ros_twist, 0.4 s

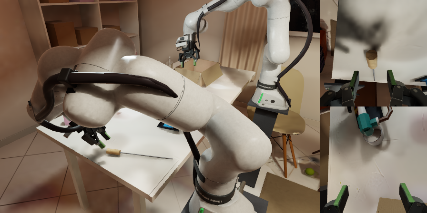R 496 -323 206, -27 46 -85, 96 1 -29, 86. L 509 467 66, -55 -25 -80, 43 -90 -1, 49. Camera -104 936 642, 49 -73 -48, -83 -55 -1

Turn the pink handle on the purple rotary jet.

right_twist: {linear: {x: 0.000, y: 0.000, z: 0.000}, angular: {x: 0.00, y: 0.00, z: 0.00}}
right_gripper: {position: 0.086}
left_twist: {linear: {x: -0.042, y: -0.015, z: -0.052}, angular: {x: 0.03, y: -0.07, z: 0.02}}
left_gripper: {position: 0.050}
